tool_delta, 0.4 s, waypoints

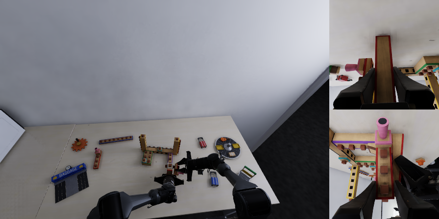R 101 826 322, -78 62 10, -9 4 -99, 31. L 49 888 290, 7 80 59, -99 1 10, 31. Camera 971, 2 72 69, 100 -2 0

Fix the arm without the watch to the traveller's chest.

R497501503500500500488 L488496495502498499487
